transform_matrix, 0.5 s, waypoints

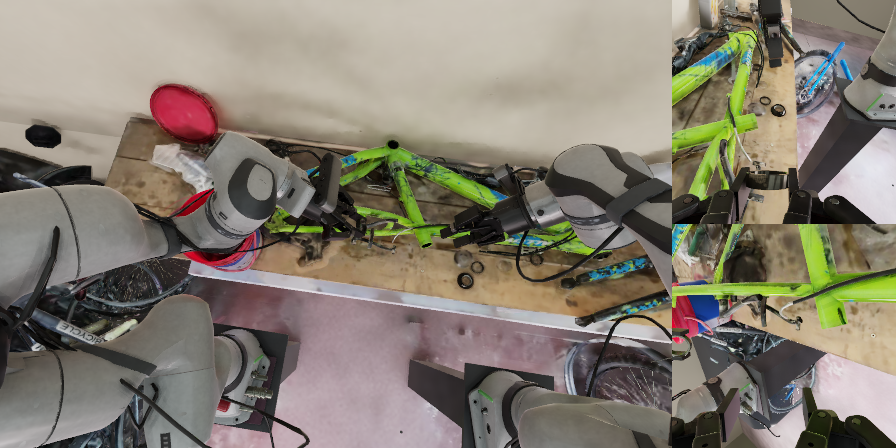R 344 -129 236, -28 69 -67, -9 -71 -70, 56. L 337 82 244, -13 -79 -60, -97 -1 22, 35. Camera 103 100 1007, 29 4 -96, 15 -99 0
right matrix: 0.957 -0.091 -0.277 0.344 0.133 -0.709 0.692 -0.129 -0.259 -0.699 -0.667 0.236; gripper: 0.056
left matrix: 0.184 -0.975 -0.128 0.337 -0.615 -0.013 -0.789 0.082 0.767 0.224 -0.601 0.244; gripper: 0.035

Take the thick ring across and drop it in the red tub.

right matrix: 0.991 0.113 0.077 0.350 0.083 -0.945 0.317 -0.349 0.108 -0.308 -0.945 0.153
left matrix: 0.068 -0.996 -0.054 0.313 -0.775 -0.019 -0.631 0.310 0.628 0.085 -0.774 0.251; gripper: 0.000
